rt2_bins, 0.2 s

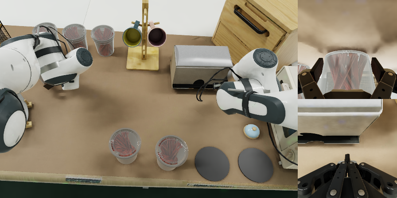R 547 -320 70, 30 1 -95, 4 -100 0, 0. L 617 448 15, 25 64 -73, -94 35 -1, 86. Camera 2 6 857, 53 -1 -85, 3 -100 4

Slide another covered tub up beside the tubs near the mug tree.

0 128 128 128 128 128 128 255 136 132 128 129 128 127 121
